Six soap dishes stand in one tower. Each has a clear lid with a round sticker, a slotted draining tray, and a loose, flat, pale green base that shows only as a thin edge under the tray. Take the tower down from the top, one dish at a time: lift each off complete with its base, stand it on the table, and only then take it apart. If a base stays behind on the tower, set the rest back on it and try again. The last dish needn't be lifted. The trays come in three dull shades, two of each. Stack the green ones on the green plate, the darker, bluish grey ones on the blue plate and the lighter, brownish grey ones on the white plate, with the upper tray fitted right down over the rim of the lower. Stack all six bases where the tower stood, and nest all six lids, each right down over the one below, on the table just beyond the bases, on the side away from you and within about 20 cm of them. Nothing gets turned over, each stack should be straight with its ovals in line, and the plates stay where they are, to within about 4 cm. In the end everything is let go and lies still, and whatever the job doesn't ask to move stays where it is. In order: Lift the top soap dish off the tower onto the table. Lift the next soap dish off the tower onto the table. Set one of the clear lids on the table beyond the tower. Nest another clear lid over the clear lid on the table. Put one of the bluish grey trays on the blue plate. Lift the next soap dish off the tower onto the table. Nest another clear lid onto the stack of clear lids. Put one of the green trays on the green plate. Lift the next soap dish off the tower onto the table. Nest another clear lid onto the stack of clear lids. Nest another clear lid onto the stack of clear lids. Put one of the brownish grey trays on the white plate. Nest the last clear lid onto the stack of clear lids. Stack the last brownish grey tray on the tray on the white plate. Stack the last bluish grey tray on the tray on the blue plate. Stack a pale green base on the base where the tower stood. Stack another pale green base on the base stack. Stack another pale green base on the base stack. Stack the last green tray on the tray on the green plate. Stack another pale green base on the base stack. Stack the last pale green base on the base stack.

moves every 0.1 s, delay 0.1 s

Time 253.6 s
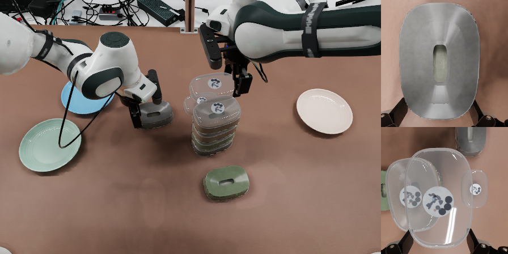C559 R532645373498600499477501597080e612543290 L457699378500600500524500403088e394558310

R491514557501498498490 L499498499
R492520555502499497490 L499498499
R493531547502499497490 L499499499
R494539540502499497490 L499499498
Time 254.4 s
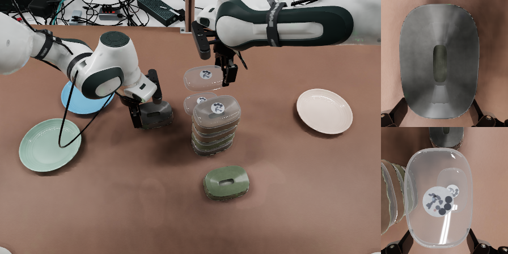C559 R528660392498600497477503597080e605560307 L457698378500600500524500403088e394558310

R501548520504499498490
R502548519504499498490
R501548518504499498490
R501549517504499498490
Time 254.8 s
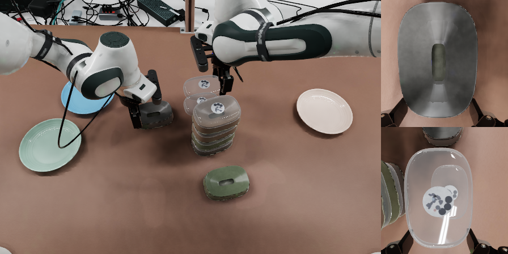C559 R527674394499600497476503597080e603567312 L457698378500600500524500403088e394558309

R501546517504499498490
R501542516504499498490
R501530515504499498490
R501524514504500498490
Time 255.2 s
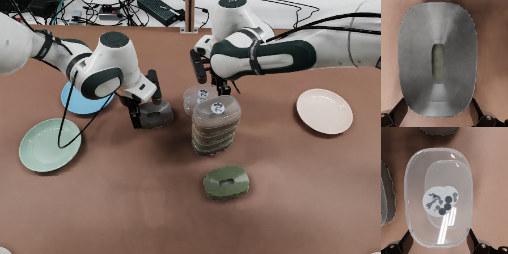C559 R527687395499600497476503597080e601573315 L457698378500600500524500403088e394558309

R502519513504500499490
R502514512504500499490
R504514511504500498490
R505514510503500498490
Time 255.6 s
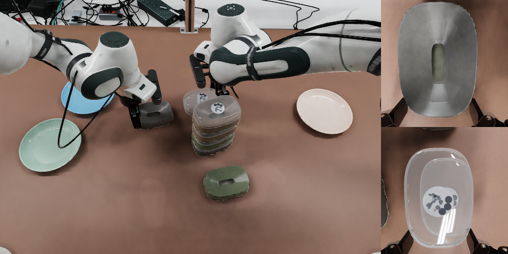C559 R527692396498600497476503597080e600576316 L457698378500600500524500403088e394558309

R504512510503500498490
R503509510504500498490
R503506511504500498490
R503505511504500498490
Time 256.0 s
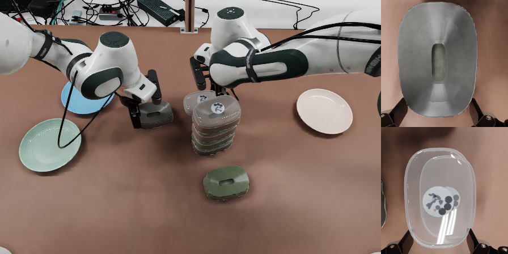C559 R527694395499600496476503597080e600577316 L457698378500600500524500403088e394558309

R503504511504500498490
R503504511504500498490
R502504509503500499490
R500507507
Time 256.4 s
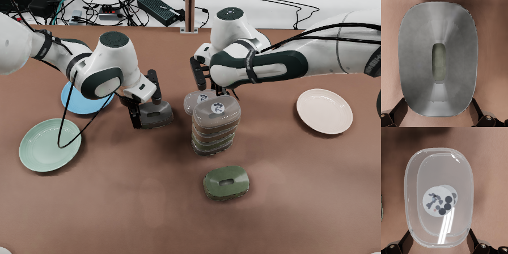C559 R528695397500600498475501597080e600577317 L456698378500600500524500403088e394558309

R499509504
R499509503
R499509501
R500509500
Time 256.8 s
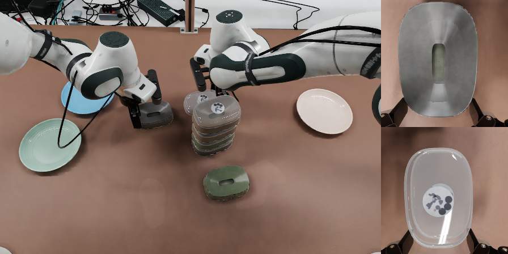C559 R528697398500600500475500597080e599579317 L457698378500600500524500403088e394558309

R500506500
R500503500
R500503500
R500503499
R500503499
R501503499
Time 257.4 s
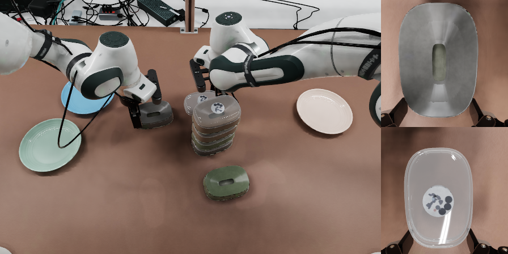C559 R528698399500600500475500597080e599580318 L457698378500600500524500403088e394558309

R501503499
R501503499
R501503499
R501503499500500500514 L500501500499500500482
R501503499500500500509 L500501500499500500482
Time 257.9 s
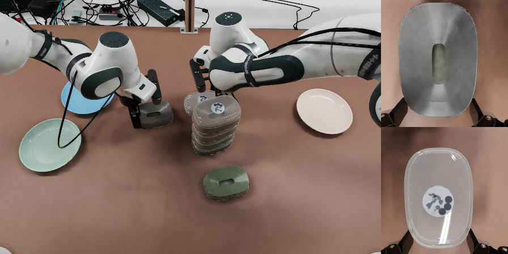C559 R528698399500600500475500597080e599580318 L457698378500600500524500403088e394558309

R501503499500500500509 L500501500499500500483
L500501500499500500489
R508493500 L500491499499500500489
R516484502 L499482497499500500489
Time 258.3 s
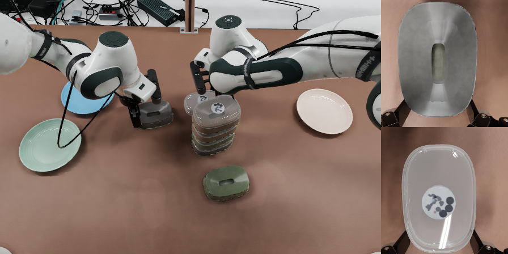C559 R528701398500600500475500597088e599581318 L457698378500600500524500403081e394557309

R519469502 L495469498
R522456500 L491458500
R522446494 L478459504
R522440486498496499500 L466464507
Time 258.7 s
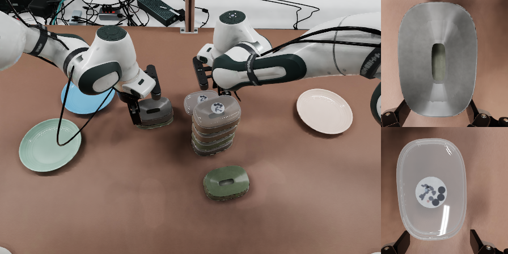C559 R531697402500600502477498597088e601579318 L456693379501600500525500403079e392555308

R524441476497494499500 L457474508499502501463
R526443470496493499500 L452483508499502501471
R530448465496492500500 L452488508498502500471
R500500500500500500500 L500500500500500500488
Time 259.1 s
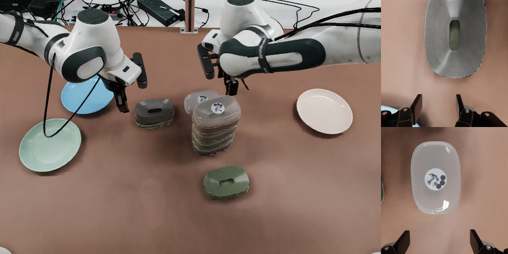C559 R535682401501600504475497597088e604570314 L445685383500600501526501403046e387551305

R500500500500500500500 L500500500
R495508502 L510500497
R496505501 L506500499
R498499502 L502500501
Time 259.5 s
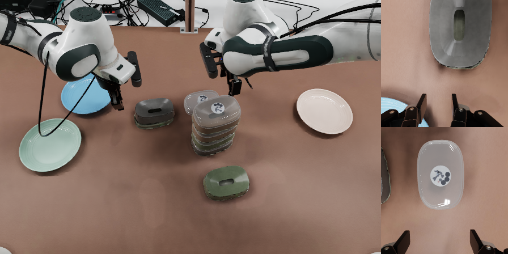C559 R536682400501600504474497597088e605567313 L443685384500600501525501403040e386550304

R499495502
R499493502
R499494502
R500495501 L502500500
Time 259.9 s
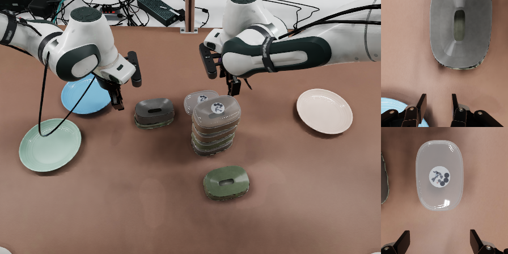C559 R535682401500600504474496597088e605568314 L443685384500600501525501403040e386550304

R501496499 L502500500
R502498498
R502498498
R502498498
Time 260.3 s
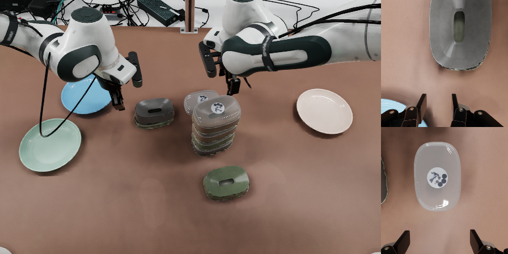C559 R535681401500600504474496597088e605568314 L443685384500600501525501403040e387550304

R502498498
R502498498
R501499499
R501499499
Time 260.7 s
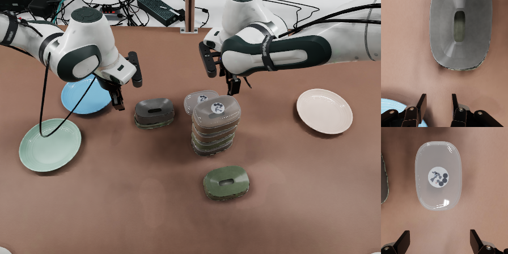C559 R535681401501600504474497597088e605568314 L443685384500600501526501403040e387550304

L509498497495500499540
L518497494490499499540
L528501490484500498540
L536507489480501497534
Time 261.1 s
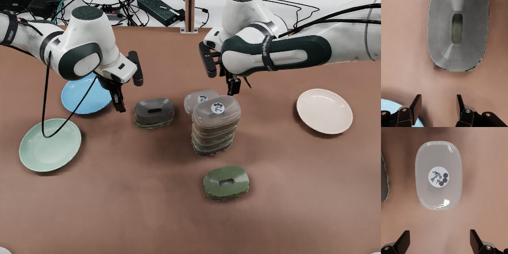C559 R535681401501600504474497597088e605568314 L445684382501600497528497404060e387551305

L530511494484502497522
L523522498488503497509
L514529500492503498500
L510528498494503498500
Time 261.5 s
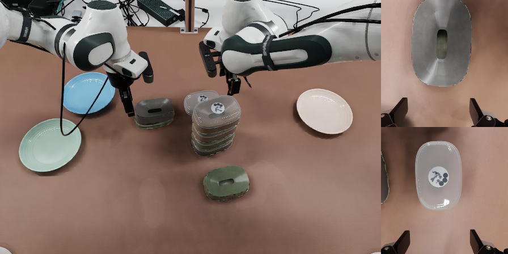C559 R535681401501600504474497597088e605568313 L452686379503599484529484406088e389556309

L509524498495503499500
L510519500497503499500
L510514502498503499500
L508510503499503499500
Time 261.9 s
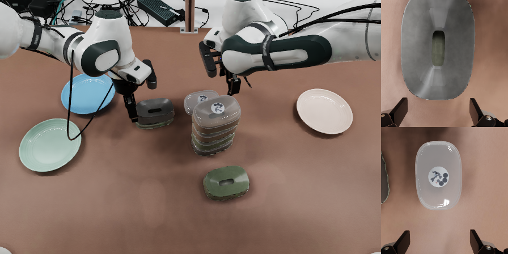C559 R535681401501600504474497597088e605568313 L454693378503598480529480406088e390560313

L506507504
L503505505
L502504505
L502504505
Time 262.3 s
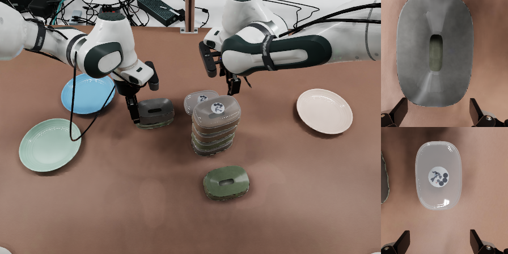C559 R535681401501600504474497597088e605568313 L455694378503598480528480406088e391561314

L502505505
L501505504
L504504504
L506503503
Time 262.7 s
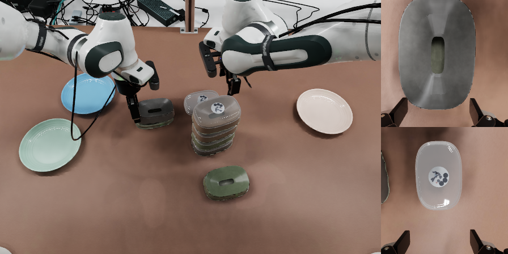C559 R535681401501600504474497597088e605568313 L456695378504598480527480406088e391562314

L506501502
L507499502
L507498501
L504498501
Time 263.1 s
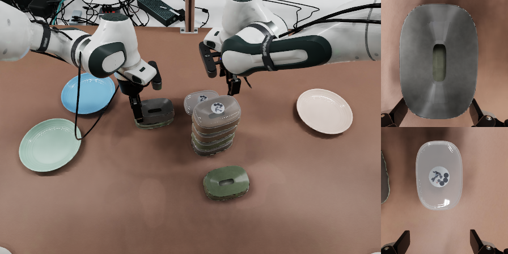C559 R535681401501600504474497597088e605568313 L458696380505598480526479406088e392564315

L501498500
L498498499
L497498498
L496498498
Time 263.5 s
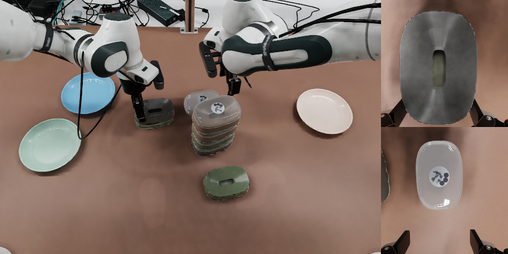C559 R535681401501600504474497597088e605568313 L460696380505598480526479406088e393565316

L497498499
L497498499
L498498500
L499498499
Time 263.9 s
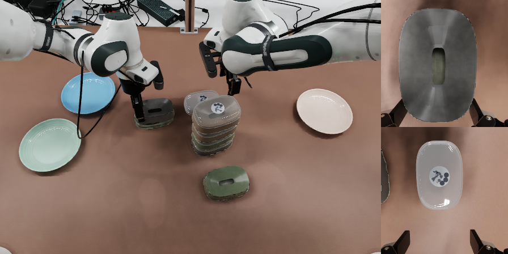C559 R535681401501600504474497597088e605568313 L459696380504598479525479406088e393565316

hold
hold
hold
hold
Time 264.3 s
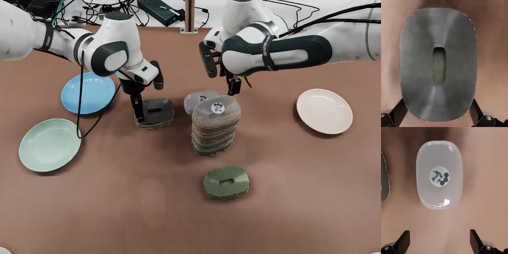C559 R535681401501600504474497597088e605568313 L459696380503598479526479406088e393565316

hold
hold
hold
hold
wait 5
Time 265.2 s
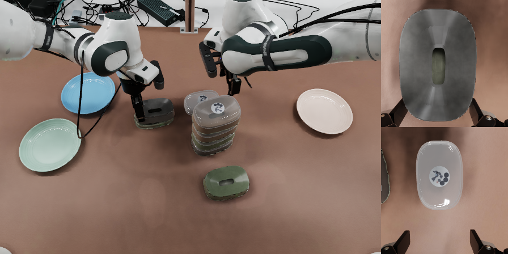C559 R535681401501600504474497597088e605568313 L459695380503598480526479406088e393565316

hold
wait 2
L499501499500500500482
L499501499500500500482
L499501499500500500483
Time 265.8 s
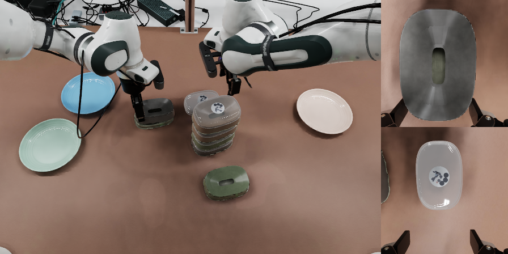C559 R535681401501600504474497597088e605568313 L459695380503598480526479406086e393565316

L499501499500500500486
L499501499500500500486
L499501500500500500486
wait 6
L499494500
L500486500
L500477501505499501490
L500468501510500501490
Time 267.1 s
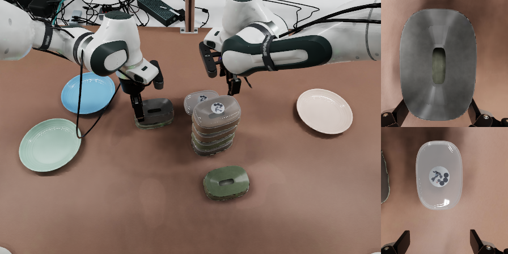C559 R535681401501600504474497597088e605568313 L459694380503598480526480406084e392563315

L501464500513500502490
L502463498515500502490
L502468497514500502490
L503473498513500502490
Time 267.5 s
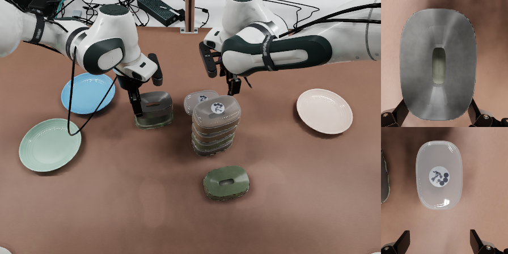C559 R535681401501600504474497597088e605568313 L458686381501600491527491404084e392557309

L502483499509500501490
L502490501505500500490
L503496503503500500490
L503498505
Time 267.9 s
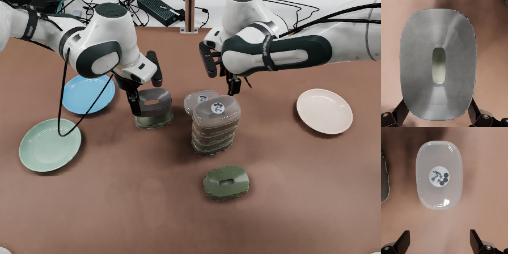C559 R535681401501600504474497597088e605568313 L458681379499600498527498404084e391551304

L505499506
L506498506
L506498505
L505498503
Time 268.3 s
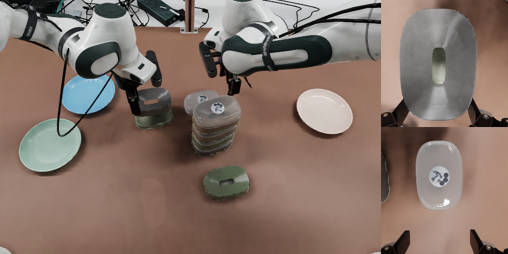C559 R535681401501600504474497597088e605568313 L458681379499600499527499404084e392551303

L503498503
L502498503
L501498503
L500498503
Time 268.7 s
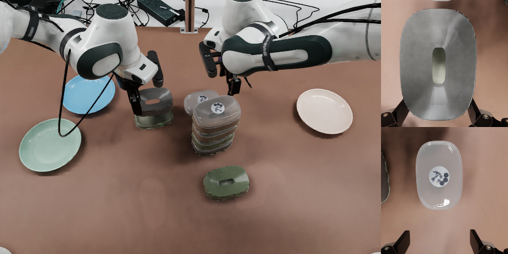C559 R535681401501600504474497597088e605568313 L459680380500600500527500404084e392551303

hold
hold
hold
hold
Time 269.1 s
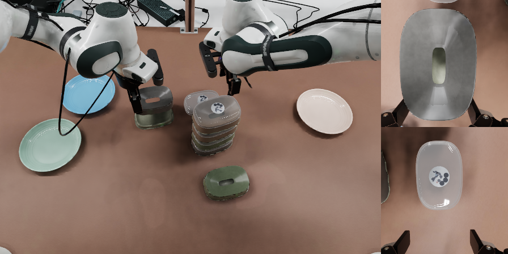C559 R535681401501600504474497597088e605568313 L459680380500600501527501404084e392551303

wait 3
L496495500
L492488502
L479488507
L467488511
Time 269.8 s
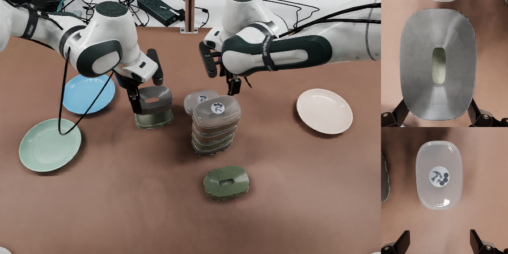C559 R535681401501600504474497597088e605568313 L458679381499600500527500404084e392551303

L456492513
L451496512
L450499508499502498490
L452501505499502498490
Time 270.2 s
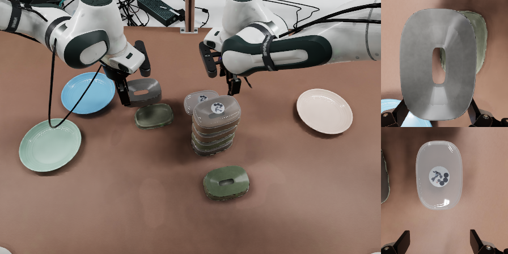C559 R535681401501600504474497597088e605568313 L447677387498600501528501404084e388550303

L455501504499502497490
L457501505500502497490
L458502506500502496490
L459503506500502496490
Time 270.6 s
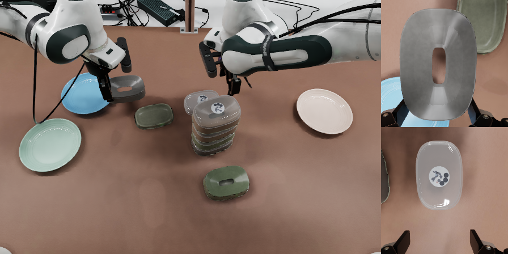C559 R535681401501600504474497597088e605568313 L432678391497600500528501404084e383549303

L459505506500502496490
L460506506500502496490
L461507506500502496490
L461508507500502496490
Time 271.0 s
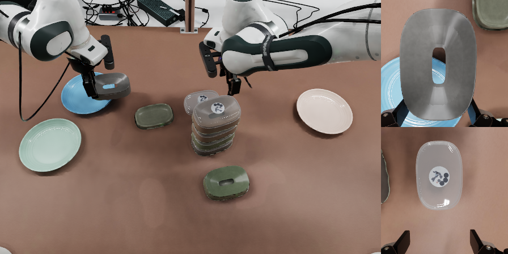C559 R535681401501600504474497597088e605568313 L419679395496600500527501404084e379549304

L462510508501502495490
L463512509501502495490
L464516509501502495490
L467518509500501495490
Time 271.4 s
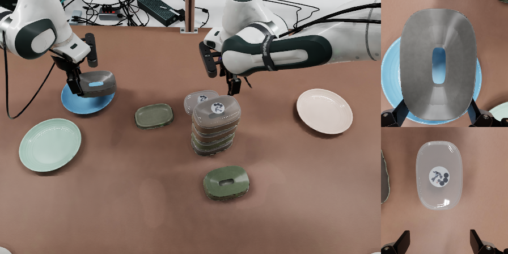C559 R535681401501600504474497597088e605568313 L405680399496600500526501404084e375549304

L478517506500501495490
L488522505500501495490
L495525504500502495490
L499526504501502495490
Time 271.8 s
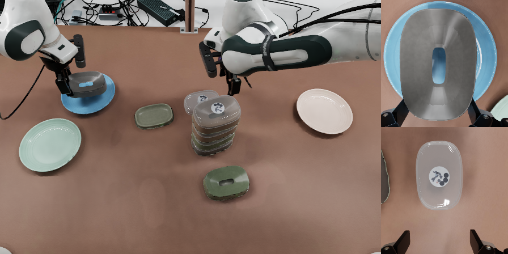C559 R535681401501600504474497597088e605568313 L396684400496600499527500404084e372550306

L501521504501502496490
L502520504501501496490
L502517503501502496490
L502516504501502497490
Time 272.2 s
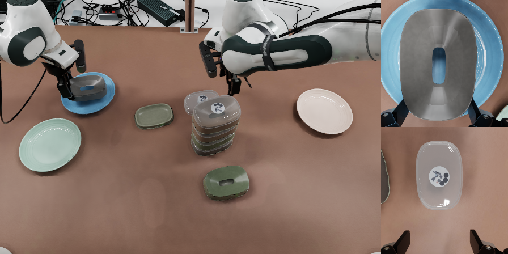C559 R535681401501600504474497597088e605568313 L395689400497600499527500404084e372552308

L502516504501502497490
L502516503501502497490
L502516503501502497490
L501515503501502497490
